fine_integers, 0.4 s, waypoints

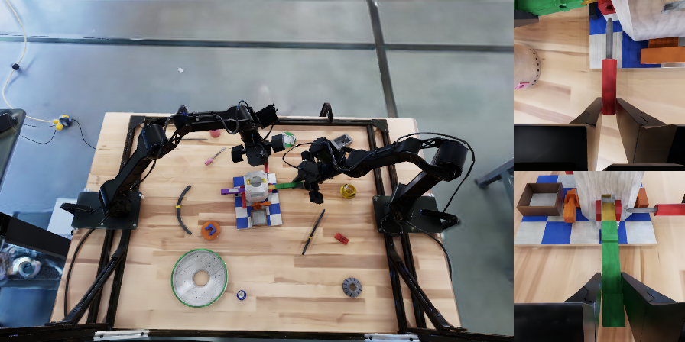R 94 -129 40, -10 70 -71, 99 12 -2, 16. L 183 -24 44, -20 -36 -91, -11 93 -35, 12. Camera -314 6 1024, 42 0 -91, 1 -100 1
9384,-12859,4021,-16419,-18366,-6569,1576,18305,-2366,4395,983,-28696,5317,1229

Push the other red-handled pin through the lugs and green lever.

9374,-12059,4221,-16510,-18321,-6631,0,18400,-2298,4369,979,-28677,5324,0
